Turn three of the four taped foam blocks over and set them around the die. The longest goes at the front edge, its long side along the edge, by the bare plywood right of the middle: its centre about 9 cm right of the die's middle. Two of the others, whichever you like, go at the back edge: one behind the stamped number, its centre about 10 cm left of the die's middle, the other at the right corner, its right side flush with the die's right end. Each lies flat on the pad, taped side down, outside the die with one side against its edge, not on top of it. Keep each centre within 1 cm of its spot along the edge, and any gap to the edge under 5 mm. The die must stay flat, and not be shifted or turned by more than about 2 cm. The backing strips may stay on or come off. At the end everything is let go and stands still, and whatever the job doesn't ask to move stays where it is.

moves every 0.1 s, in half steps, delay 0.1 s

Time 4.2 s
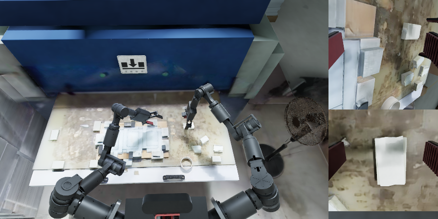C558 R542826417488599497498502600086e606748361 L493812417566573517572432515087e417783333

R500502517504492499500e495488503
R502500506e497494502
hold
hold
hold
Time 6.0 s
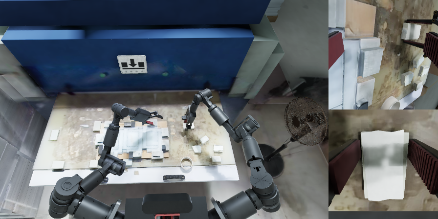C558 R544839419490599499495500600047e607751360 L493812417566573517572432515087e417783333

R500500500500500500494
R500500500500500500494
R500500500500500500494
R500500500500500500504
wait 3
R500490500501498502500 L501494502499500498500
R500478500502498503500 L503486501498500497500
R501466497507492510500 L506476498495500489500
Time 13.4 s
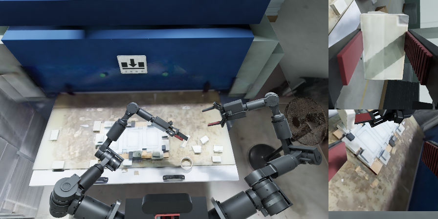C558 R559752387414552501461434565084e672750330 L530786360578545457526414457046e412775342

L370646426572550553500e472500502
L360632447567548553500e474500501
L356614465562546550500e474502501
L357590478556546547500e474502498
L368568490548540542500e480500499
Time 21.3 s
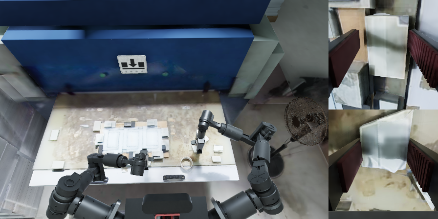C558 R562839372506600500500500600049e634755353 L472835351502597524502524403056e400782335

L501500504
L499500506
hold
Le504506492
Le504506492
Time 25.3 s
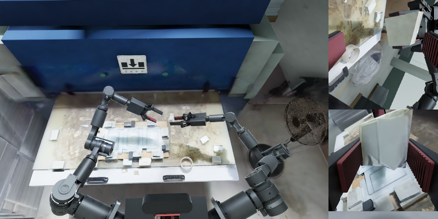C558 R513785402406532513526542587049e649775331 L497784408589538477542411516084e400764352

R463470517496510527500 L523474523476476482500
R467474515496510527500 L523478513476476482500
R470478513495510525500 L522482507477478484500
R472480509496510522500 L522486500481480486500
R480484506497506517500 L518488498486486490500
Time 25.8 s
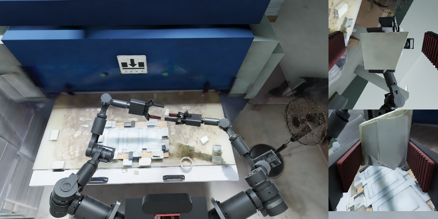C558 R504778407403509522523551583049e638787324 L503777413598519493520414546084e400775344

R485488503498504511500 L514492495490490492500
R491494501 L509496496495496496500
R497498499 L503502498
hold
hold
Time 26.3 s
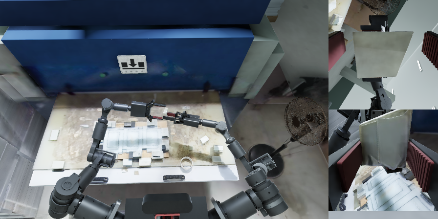C558 R502776408403504524522553581048e634790321 L505776412599516496516415550084e401780340

hold
L499500498500500500470
L500500500500500500470
L500500500500500500478
L500500500500500500493
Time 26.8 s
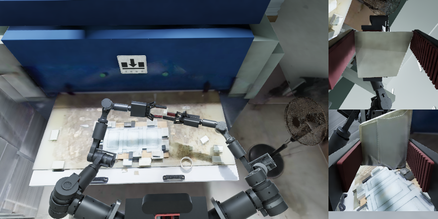C558 R502776408403504524523553582048e634790321 L505776412599516496516415550061e401780340

L500500500500500500494
L500500500500500500494
L500500500500500500504
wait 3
R500500500500500500527
R502500499500500500527
R506500498500500500521
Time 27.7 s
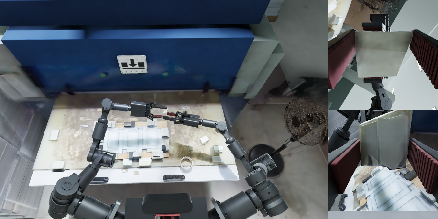C558 R502776408403504524523553582062e635790322 L505776412599516496516415550061e401780340

R512500497500500500505
R517496496500496490500 L496496501504500509500
R517494496501494480500 L491494501508502519500
R521490495504490471500 L488490503513504527500
R524488493504488463500 L484486506515506533500
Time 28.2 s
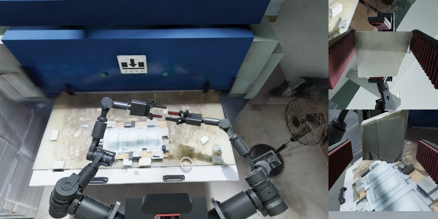C558 R506775407403516520525551582074e641781328 L504775413596527496526416547061e401776343

R524486493505488461500 L483484507519506535500
R525486495505486461500 L481484508519506535500
R525484495505486461500 L480484509517506537500
R524482496506488462500 L480484509517506537500
R524484496506488462500 L481484511517506537500
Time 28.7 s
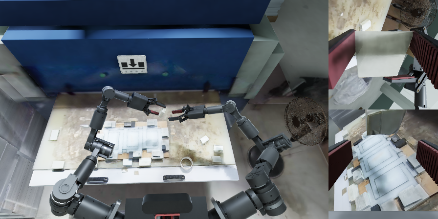C558 R512772404413548509531539587074e647758346 L499771414582558497556423531061e401761353

R522486497505488461500 L481486511517506537500
R515486497504488466500 L484488508517506532500
R511484498504490473500 L487490506513504527500
R506488501503494486500 L495492503507502514500
L498496501
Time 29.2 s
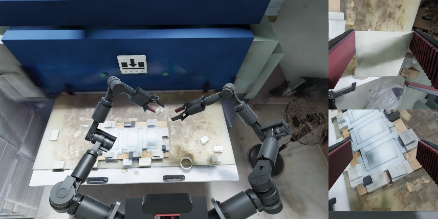C558 R516769403428569504532528590074e640742356 L496769416565576502574436520061e405749358

L500500500
hold
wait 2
L473528521506498508500e490502500
L403598570519496528500e462512497
L309670617531498554500e430522492
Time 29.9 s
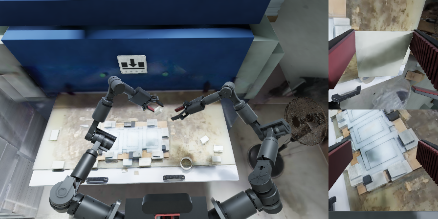C558 R516769403428569504532528590074e639741357 L488777422558581508580442516061e401749358

L355622578519496538500e448514494
L319626571517500547500e443516490
L234658588525510573500e423520482
L310606551514502549500e445514486
L339576529508506540500e454512485
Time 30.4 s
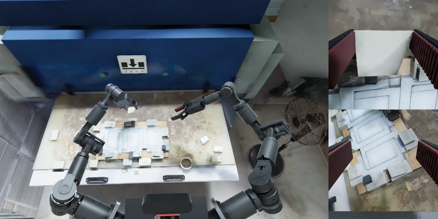C558 R516769403428569504532528590074e639741357 L435813443514596524599484506061e387753356

L358560526509510538500e463508489
L416534511502502521500e478504493
L482506502
hold
hold
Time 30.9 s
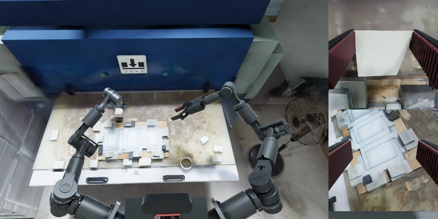C558 R516769403428569504532528590074e641740356 L418820446500596527600500501061e381754354

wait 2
R524538489501498487500e509494496
R600632459506490455500e539482486
R706722423510478421500e569466470
R651648444506484445500e548476478
R696640433502484438500e551468473
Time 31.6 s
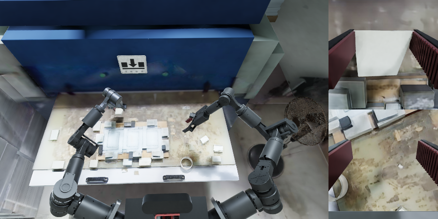C558 R544802392460592501530512594074e649736353 L418820446500596527600500501061e381754354

R793662401502472414500e570450460
R711606427499482441500e548464470
R669556439496488455500e535470477
R653540448496488459500e529472478
R585520469497494478500e517484486
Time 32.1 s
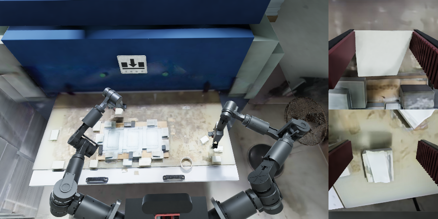C558 R598827373512599497517501599074e659729347 L418820446500596527600500501061e381754354

R517502493
hold
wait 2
R501526502500496500500e501510497
R504574502500490500500e498534497
R506586498500488500500e498540494
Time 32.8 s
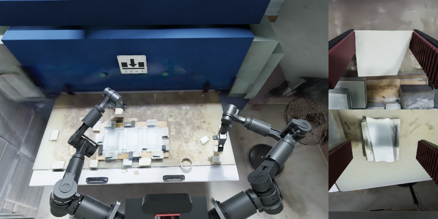C558 R599833374513599499512499599074e661729345 L418820446500596527600500501061e381754354

R503548493498494501500e499522496
R501512494
hold
hold
hold
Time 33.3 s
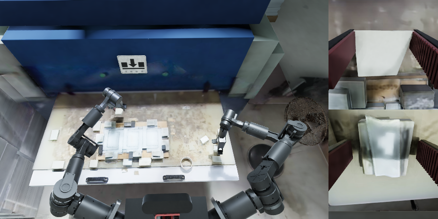C558 R600839373513599498510500600074e661733344 L418820446500596527600500501061e380756353

L499536488e491522487
L503602462e475560464
L504616452500502500500e473568456
L499570467e484540472
L499518491
hold
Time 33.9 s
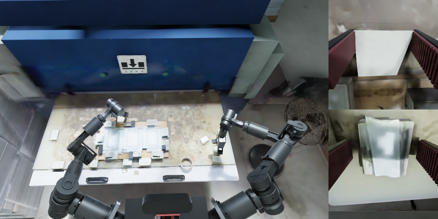C558 R600839373513599498510500600074e661733344 L419838439500596527600500499061e377764347

hold
hold
R500500500500500500469 L501502497
R500500500500500500469 L499502496
R500500500500500500478 L499502496
R500500500500500500494 L498502494
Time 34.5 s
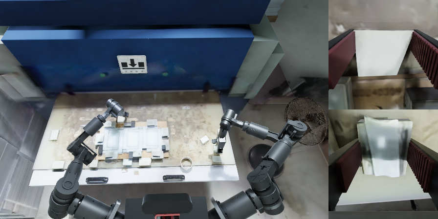C558 R600839373513599498510500600049e661733344 L420838439501596528600500499061e377765347

R500500500500500500495 L498502494
R500500500500500500495
R498500501500500500505 L498502497
L499502496
Re498488504 L498502494
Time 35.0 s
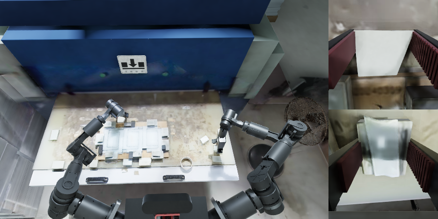C558 R600839373513599498510501600049e660732345 L420838438501596528600499499061e376765347

Re498486504 L498502494
L497502495
L497502495
L498502494
L499500496
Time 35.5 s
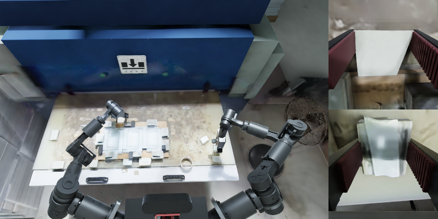C558 R600839373513599499509500600049e660731345 L420838437501596528600499499061e376766346

L499502496
L498502497
L498502497
hold
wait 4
L498502497498500501525
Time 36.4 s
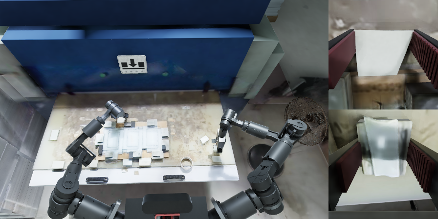C558 R600839373513599499509500600050e660731345 L420837437501596528600499499061e375766346

L499502498498500501525
L499500498500500500519
L500500500500500500505
hold
hold
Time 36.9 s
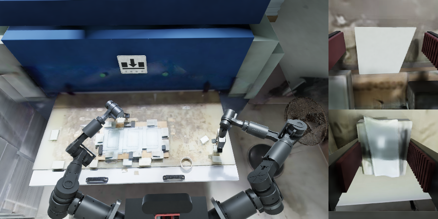C558 R600839373513599499509500600050e660731345 L419838436500596527600500500084e375766346

hold
R500490500 L502490499501500497500
R498478501499502503500 L502480499499500496500
R491464504499506513500 L509466499495496489500
R486454507499508520500 L515454497492494481500
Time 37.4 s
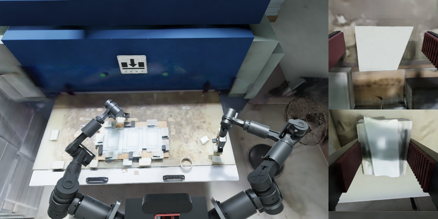C558 R599835373509600497512502599050e662727344 L420835436504597526600496500084e375765346

R474444515496512527500 L534444496492492474500
R462438523495516532500 L546440493492488470500
R447432533496518534500 L564434491489488466500
R440432536495516532500 L575432490488490467500
R429436538496516534500 L586436488488490467500
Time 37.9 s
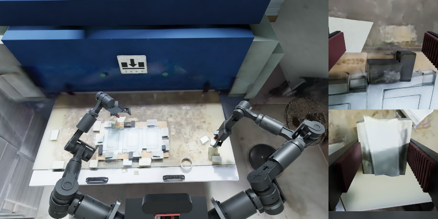C558 R586819379480598494522510597049e668717338 L433819434528594518595470512084e375761349

R423440540496516534500 L591440485489490466500
R424440541496514534500 L591442485490490468500
R423440543496514534500 L589442486490490468500
R423442540495516532500 L589442486489490466500
R423442540494516533500 L589444486488490467500
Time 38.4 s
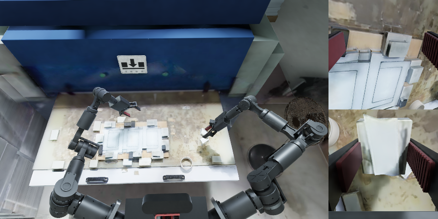C558 R569805388453588495529520593049e669717338 L453805430550585514582448524084e379761351

R424442541495514535500 L588444487489492469500
R424442541496514534500 L588442487490492468500
R423440543496516534500 L589442486489490466500
R423440543495516535500 L592442486489490466500
R424440541495514535500 L591444485489490469500
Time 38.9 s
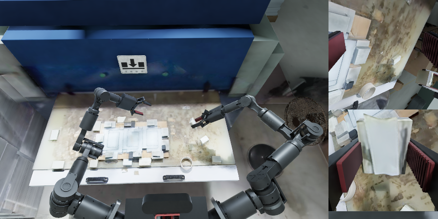C558 R546788401426567501534536587049e667724340 L479788427574566512557428539084e386765350

R425442539494514533500 L588444484489490469500
R422442538494514533500 L588444484490490468500
R422442538496514534500 L586446485490490468500
R427446535496514534500e483542507 L583450483490492468500
R431448530495514535500 L577452482488492467500
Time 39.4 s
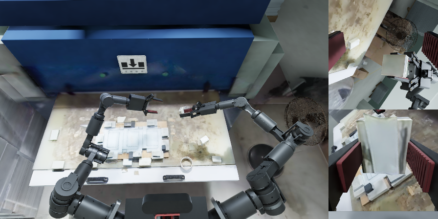C558 R526771412409541510531549581049e662735343 L501773423589543514530419551084e393773345

R439456524495514532500 L566458484489490469500
R447464519496512529500 L558464485491490472500
R459472511495508521500 L544476487492494481500
R467478508496506515500 L534482489495496486500
R483488504500502507500 L518490495498498494500
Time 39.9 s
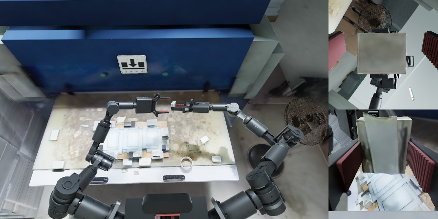C558 R514763416404521518527558576049e659745343 L515764420595524518509419558084e399780339

R494496499 L505498497
hold
hold
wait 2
L500502500500500500469
L502500499500500500469
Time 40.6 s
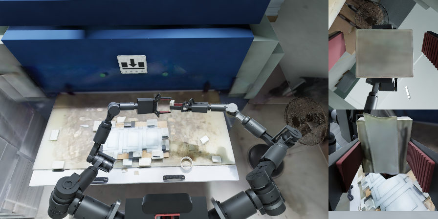C558 R513762416404520518526559576049e658747343 L516764420596523518508420559080e401781338

L500500500500500500477
L500500500500500500493
L500500500500500500494
L502500499500500500494
L500500500500500500504
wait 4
R500500500500500500537
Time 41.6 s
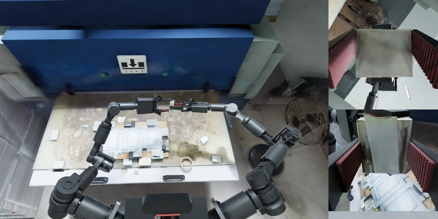C558 R513762416404520518526559576049e658747343 L515764420595523519508420559060e401781338

R503500501500500500537
R509500499500500500528
R512498497500500500510
R520492494 L493494504504502509500
R527484494 L486486507508504519500
